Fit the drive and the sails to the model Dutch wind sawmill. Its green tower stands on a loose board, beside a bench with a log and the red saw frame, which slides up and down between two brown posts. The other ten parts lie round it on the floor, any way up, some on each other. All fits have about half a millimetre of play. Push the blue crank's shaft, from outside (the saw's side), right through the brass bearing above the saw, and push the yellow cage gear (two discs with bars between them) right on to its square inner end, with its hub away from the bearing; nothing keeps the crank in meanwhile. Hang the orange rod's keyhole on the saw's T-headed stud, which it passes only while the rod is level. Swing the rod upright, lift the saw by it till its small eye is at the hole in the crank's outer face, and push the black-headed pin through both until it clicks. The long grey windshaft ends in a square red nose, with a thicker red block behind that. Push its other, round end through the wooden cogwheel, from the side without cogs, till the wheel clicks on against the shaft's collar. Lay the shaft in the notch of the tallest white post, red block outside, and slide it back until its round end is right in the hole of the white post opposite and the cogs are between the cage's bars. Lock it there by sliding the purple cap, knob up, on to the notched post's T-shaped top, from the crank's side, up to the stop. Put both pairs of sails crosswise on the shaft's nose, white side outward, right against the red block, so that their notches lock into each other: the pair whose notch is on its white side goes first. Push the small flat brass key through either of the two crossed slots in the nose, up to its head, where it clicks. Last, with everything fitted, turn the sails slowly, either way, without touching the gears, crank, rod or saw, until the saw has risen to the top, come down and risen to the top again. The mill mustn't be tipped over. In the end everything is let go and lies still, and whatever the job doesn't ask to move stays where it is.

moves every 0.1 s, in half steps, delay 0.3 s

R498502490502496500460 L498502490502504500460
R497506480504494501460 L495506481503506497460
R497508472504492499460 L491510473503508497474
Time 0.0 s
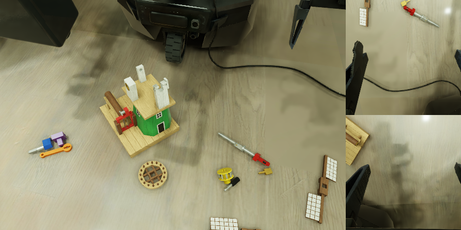C555 R404577378494597475404502528101 L567574338496596471402502520101

R493510473504492501473 L493512473505508497493
R497512472504492499486 L494514475505508497500
R495512472504492501500 L494514475505508497500
R494512475504492501500 L494514475503508497500
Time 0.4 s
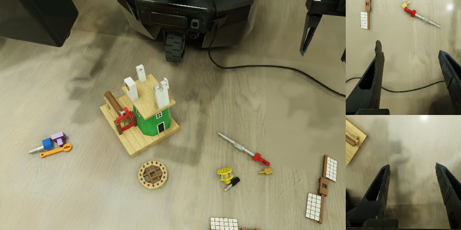C555 R403579373495597477403500523042 L566576333497596474403504526062

R496512476502492500500 L494512475504508499500
R500514475502492500500 L495516479504508499500
R499518478504492499500 L489520480504508501500
R488520478505494505500 L493522481506508499500
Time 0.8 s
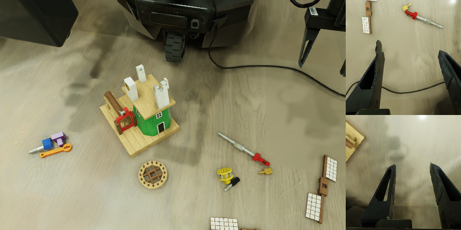C555 R403581369496598479401500517041 L565579328498597476405506531062

R499522478504492499500 L497522478505508497500
R498522476504492499500 L495522479503508497500
R499522478504492499500 L495522479503508497500
R498520476504492499500 L495522481506508499500
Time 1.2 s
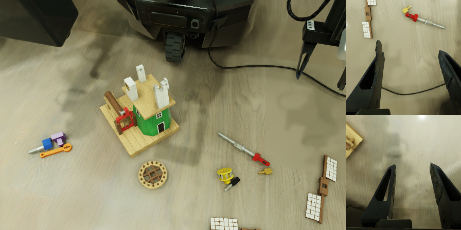C555 R401585364495598481401497512041 L564583324498598479407506536062

R499518480504494499500 L493520481504506499500
R499520482504492499500 L501522481501506496500
R502524483502490500500 L489526488505512503500
R500528484504490499500 L497528488504512499500
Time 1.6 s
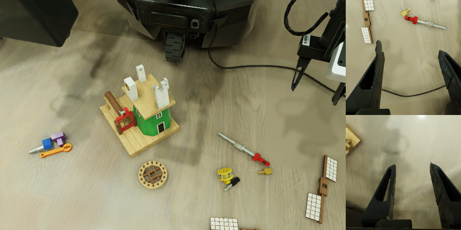C555 R400588360495599483400496507041 L563586320499598481409507541062

R502528483503488497500 L495528487504510499500
R498528482504490501500 L497526486503510497500
R496526484502492501500 L493524489504510499500
R502526485502486500500 L492524492502514501500
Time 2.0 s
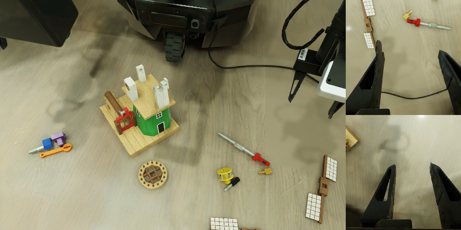C555 R400593357497599485400496499041 L562592318499599484413507548062

R503528487502480500500 L490526494503520503500
R505530486504480499500 L489526497503522503500
R504524491504486499500 L495520497502514501500
R506524490502480500500 L491520496501518504500
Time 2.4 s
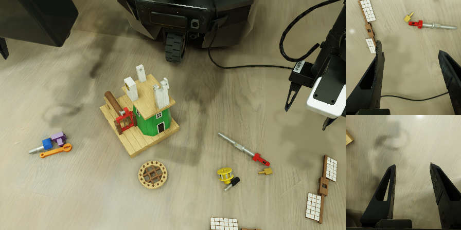C555 R400598355497599486401496488041 L561596316496599486419505559062

R507526488500474502500 L489524497501528504500
R508524492502478500500 L490522501503524503500
R510524491501476498500 L490522501503522503500
R505526488502472500500 L489522497501528504500
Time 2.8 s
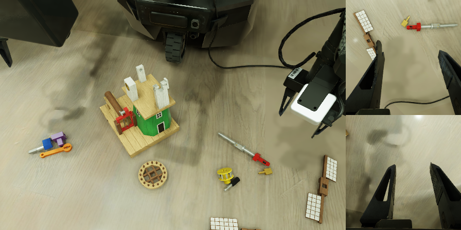C555 R400603353498599487404494473041 L559600315492599488430503571062

R506524490502478500500 L489522497501522504500
R508524490502478500500 L489522497501522504500
R507528488502474501500 L487524497501528506500
R508526490502478500500 L489520499501522506500
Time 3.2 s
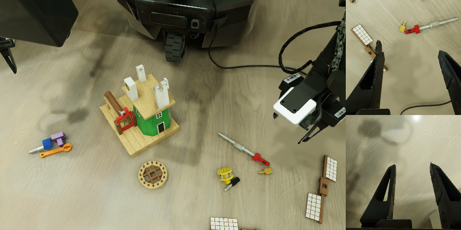C555 R401607351499599488409494458041 L557604315488599490441501581062

R508526490500478500500 L491522498501522504500
R508526490500474500500 L489524499501528504500
R508524492502478500500 L489522499503524503500
R508524490502476500500 L487520497503524503500
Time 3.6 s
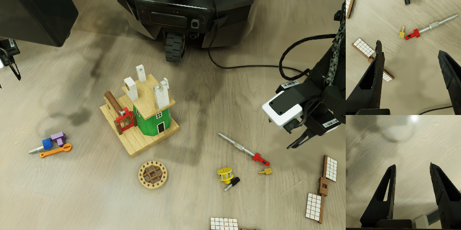C555 R402611349500599489418493443041 L555608314483598493457499590061

R509528487502472500500 L485522498501528506500
R508524490502478500500 L485520500501522506500
R508524490502478500500 L486522501503522505500
R507526488502474501500 L484524500503528505500
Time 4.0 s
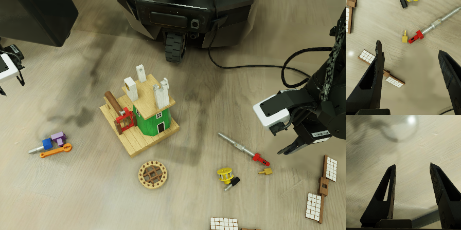C555 R403616348501600491430494428041 L553612313481598497475498597061

R508526492502478500500 L485522500503524505500
R510526491502476500500 L485520500503524505500
R510528491502472500500 L484522500501528506500
R508524490502478500500 L485520500501522506500
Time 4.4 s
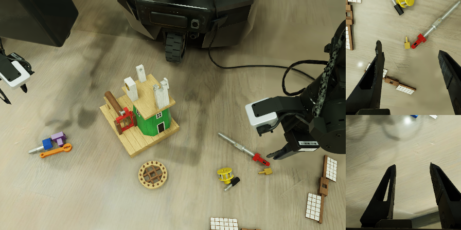C555 R403620346501600492443494418041 L551616313478598502492496600061

R508526492502478500500 L486522501503522505500
R510528489502472500500 L484524500503528505500
R509526494502478500500 L484522500503524505500
R509524494502478501500 L485522500501524506500
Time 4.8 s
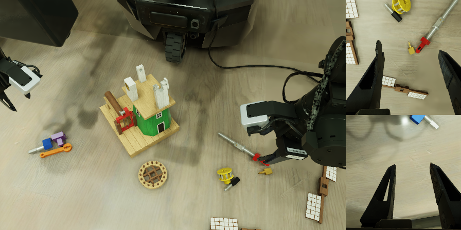C555 R404624343501600492459494409041 L549620313477597507511496599061

R508526492502472501500 L485522500501528506500
R510524491502478500500 L486520501503522505500
R509526494504478499500 L484520500503522505500
R510528491504472499500 L483524498501528506500
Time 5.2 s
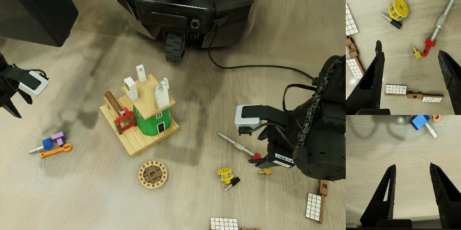C555 R405629341501600494477494403041 L547624312476596513530495595061

R508526492502478500500 L485522500501524506500
R511526493502478500500 L485522500503524503500
R511528493502472501500 L484522500503528503500
R511524493502478500500 L483520498501522506500
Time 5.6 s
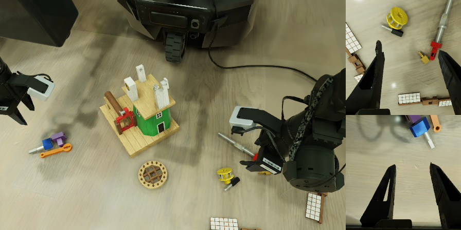C555 R406634340501600495494495400041 L545628312475595518546495589061

R511524493504478499500 L485522500501524506500
R508526492504474499500 L485524500501528506500
R509526494502478500500 L485522500503522503500
R509524496502480500500 L486518501503520503500
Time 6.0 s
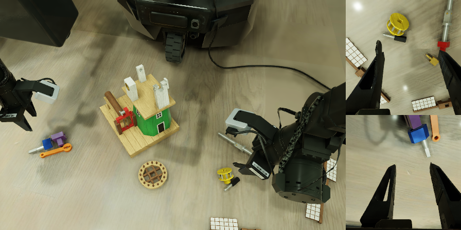C555 R407638338500600497512497401041 L543632311477594523562496578061

R511522495502478500500 L485518500501522504500
R509522494502480501500 L488518501501522504500
R509518496502484500500 L488514501503516503500
R510516498502486500500 L490514501503514503500
